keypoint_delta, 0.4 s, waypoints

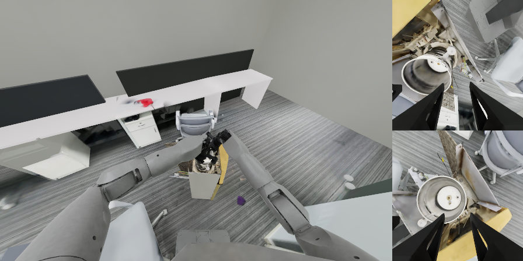R 118 725 505, -34 91 25, 58 0 82, 52. L 39 720 387, -2 100 -3, -58 -4 -81, 52. Base. Camera 1678, 0 73 69, 100 0 0

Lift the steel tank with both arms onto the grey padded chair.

R500500500503500504497500496 L500500500497500496503500503 B519504500
